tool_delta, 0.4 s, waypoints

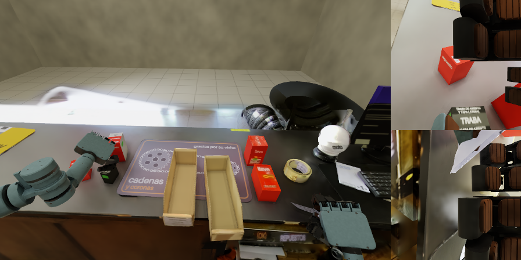R 434 584 325, 20 83 51, -43 55 -72, 1, tips -70 -83 97, -68 -97 102, -41 -91 86, -14 -82 62, 5 -92 53. L -391 513 490, -56 82 -8, -33 -13 94, 76, tips -75 67 112, -89 154 115, -66 168 113, -12 83 61, 8 92 53. Base. Camera 646, 0 59 81, 100 0 0

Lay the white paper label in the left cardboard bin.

R488463449459468490499t500501501i500499500m500500501r500500500l500500500 L501501499500500500503t500500500i500500500m500500500r500500500l500500501 B500500500
